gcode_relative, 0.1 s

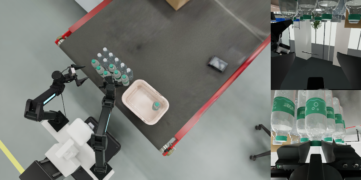R 489 156 214, 56 65 -51, -76 65 -1, 27. L 389 307 269, 91 -41 -6, 41 91 -2, 83. Camera 345 -237 1488, 16 16 -97, 71 -71 0

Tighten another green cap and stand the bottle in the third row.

T1 G91 G1 X1.6 Y0.3 Z-5.8 A0.0 B0.0 C0.0 S0.0
T2 G91 G1 X0.0 Y0.0 Z0.0 A0.0 B0.0 C0.0 S83.8
